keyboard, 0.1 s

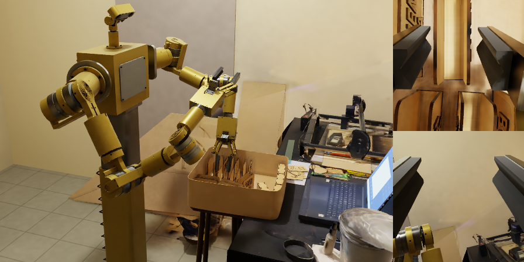R 119 355 1584, 47 -35 81, 88 21 -43, 54. L 114 815 1758, -11 92 -39, -97 -1 25, 39. Camera 903, 0 34 94, 100 0 0

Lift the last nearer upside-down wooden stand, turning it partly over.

R> z2 L> d1 r19 w1 z8
